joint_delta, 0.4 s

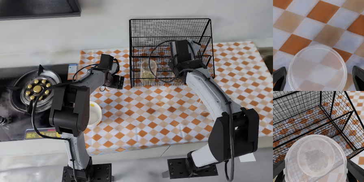R joints 11 91 73 -31 31 32, 428 -237 196, 65 -40 -65, -53 -85 -1, 80. L joints -14 116 76 -26 0 0, 446 119 21, 39 -10 -91, -25 -97 1, 98. Camera -46 19 827, 47 -3 -88, -7 -100 0

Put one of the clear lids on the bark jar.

R501514501513510495460 L504500488509503503501
